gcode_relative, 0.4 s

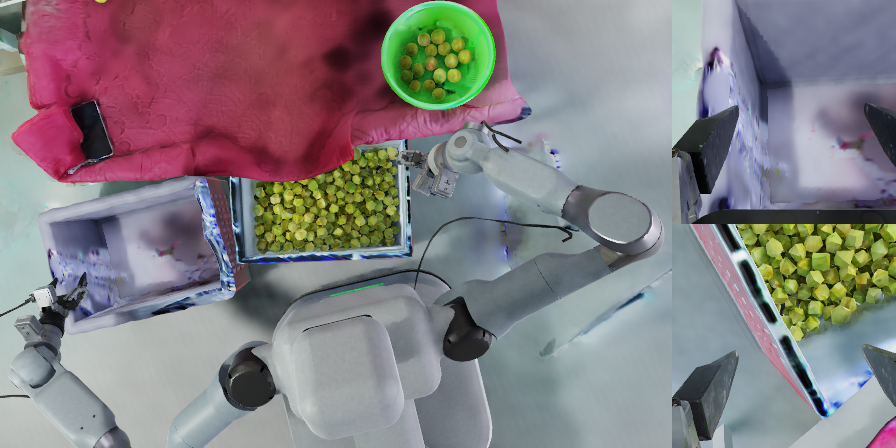R 334 -222 352, 3 35 -94, 56 77 31, 83. L 275 731 370, 63 -4 -78, -4 -100 2, 80. Camera 278 -92 1842, -2 6 -100, -24 -97 -6

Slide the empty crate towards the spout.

T1 G91 G1 X3.3 Y1.0 Z-8.3 A-6.8 B0.4 C8.0 S61.9
T2 G91 G1 X-11.9 Y33.2 Z-14.2 A0.6 B2.9 C1.2 S77.9
